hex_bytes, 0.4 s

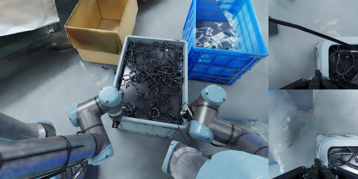R 267 772 212, 1 100 0, -99 1 17, 0. L -106 774 213, -1 100 -1, 16 1 99, 0. Camera 1126, -3 89 45, 100 3 0

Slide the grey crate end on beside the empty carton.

7FE8217FE7ED802820FFF82480F7FE7FB7FB809FFF
